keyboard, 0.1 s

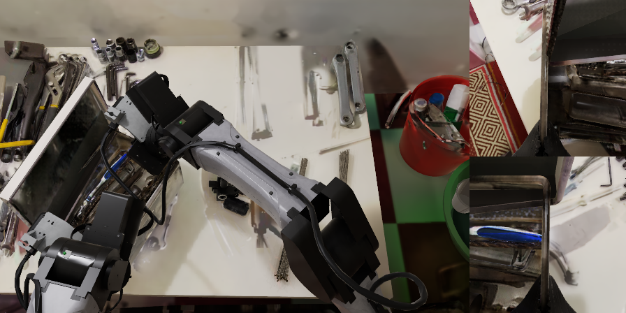R -194 738 402, -54 80 28, 48 2 88, 2. L -281 724 191, -55 78 29, 47 1 88, 2. Camera 855, -2 89 46, 100 3 0

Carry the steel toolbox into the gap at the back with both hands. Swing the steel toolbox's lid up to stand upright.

R> d3 r12 w2 e1 x2 L> d1 r12 w3 e1 x2
